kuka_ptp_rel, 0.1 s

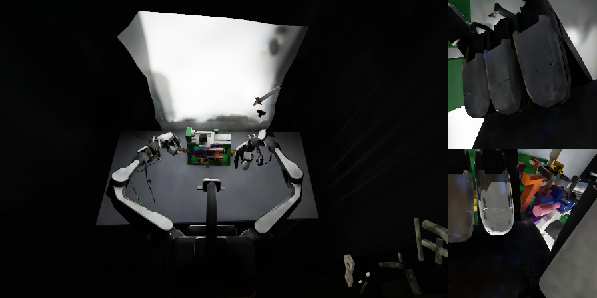R joints -17 -75 104 -141 63 110, 396 -150 133, -76 61 -21, -50 -34 80, 89, tips 34 133 70, 39 16 79, 26 76 4, 40 74 -8, 53 73 -26. L joints 36 -67 96 39 -16 -26, 530 205 96, -9 -94 -33, 99 -3 -17, 24, tips 36 -99 70, 36 -48 72, 20 -73 12, 33 -72 -2, 47 -71 -16. Camera -172 -18 1301, 51 -3 -86, -1 -100 2

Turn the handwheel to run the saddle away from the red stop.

R: GRIP(93.6)
L: PTP_REL {A1 -0.07, A2 0.13, A3 -0.28, A4 -1.12, A5 0.24, A6 1.06}
L: GRIP(34.5)
L: SET_index({index_x 0.0, index_y 1.1, index_z 0.4})
